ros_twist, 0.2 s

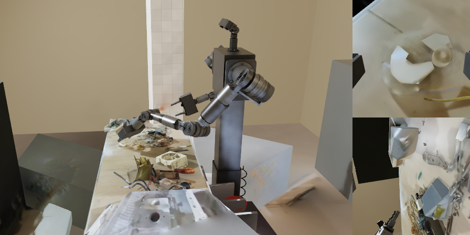R 295 -423 127, 93 -1 -37, -37 0 -93, 80. L 649 -82 62, 45 -56 -69, -77 -64 2, 72. Camera 515 1837 896, -10 -93 -34, -99 10 0

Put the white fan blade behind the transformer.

right_twist: {linear: {x: 0.000, y: 0.000, z: 0.000}, angular: {x: 0.00, y: 0.00, z: 0.00}}
right_gripper: {position: 0.080}
left_twist: {linear: {x: 0.003, y: 0.000, z: 0.001}, angular: {x: 0.00, y: 0.00, z: 0.00}}
left_gripper: {position: 0.071}
